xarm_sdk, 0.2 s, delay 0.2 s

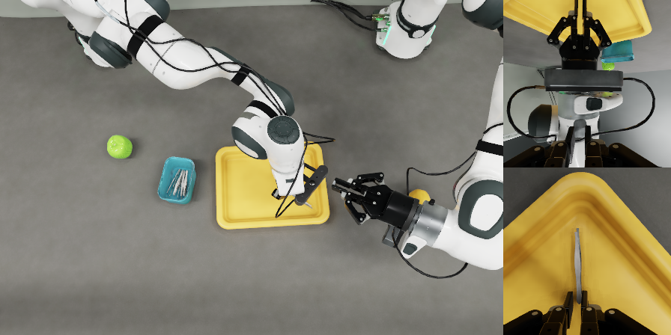R 536 108 22, 9 9 -99, 78 -62 1, 14. L 593 207 253, -48 -86 -19, 88 -48 -1, 16. Camera 838 36 1053, -34 -4 -94, 0 100 -4
right.set_servo_cartesian([535.8, 108.0, 22.1, 179.2, -7.5, 51.7])
right.set_gripper_position(130)
left.set_servo_cartesian([593.2, 207.2, 252.8, -178.2, 79.3, 62.9])
left.set_gripper_position(149)

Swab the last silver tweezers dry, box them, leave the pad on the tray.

right.set_servo_cartesian([540.3, 110.7, 33.1, 179.5, -8.3, 51.5])
right.set_gripper_position(126)
left.set_servo_cartesian([593.2, 207.1, 252.8, -178.2, 79.4, 62.8])
left.set_gripper_position(0)
